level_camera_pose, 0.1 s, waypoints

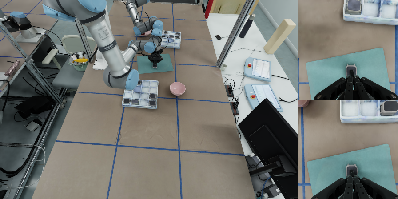R 67 964 1060, 0 100 0, -100 0 8, 0. L 79 964 1167, 0 100 0, 100 0 -7, 1. Camera 995, 1 82 57, 100 -2 0
R517741515500600500400500508000 L520741542500600500600500493001

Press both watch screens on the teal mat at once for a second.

R517740515500600500400500509040 L519740542500600500600500492040
